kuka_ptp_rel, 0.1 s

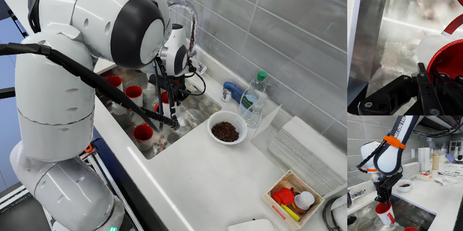R joints 15 24 11 -127 -19 143 24, 472 220 31, -4 -14 -99, -29 95 -13, 8. Camera 90 -270 805, 34 47 -82, 81 -59 0

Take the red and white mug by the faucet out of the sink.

PTP_REL {A1 0.35, A2 -3.01, A3 -0.29, A4 -0.38, A5 -1.20, A6 -4.32, A7 0.62}
GRIP(0.4)
